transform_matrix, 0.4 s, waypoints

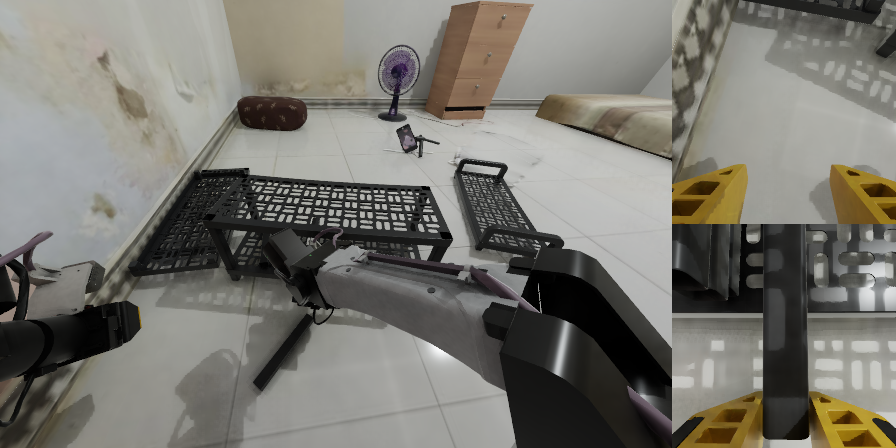R 345 12 93, 50 -6 -86, -12 -99 0, 22. L 233 356 178, 54 21 -82, 35 -94 -1, 46. Camera 59 -2 547, 76 -5 -65, -4 -100 3
right matrix: 0.859 -0.118 0.499 0.345 -0.101 -0.993 -0.061 0.012 0.502 0.002 -0.865 0.093; gripper: 0.022
left matrix: 0.766 0.353 0.537 0.233 0.283 -0.936 0.211 0.356 0.577 -0.010 -0.817 0.178; gripper: 0.046

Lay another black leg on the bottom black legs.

right matrix: 0.856 -0.118 0.503 0.350 -0.103 -0.993 -0.058 0.019 0.506 -0.002 -0.863 0.089; gripper: 0.000
left matrix: 0.767 0.352 0.536 0.233 0.283 -0.936 0.209 0.355 0.575 -0.008 -0.818 0.177
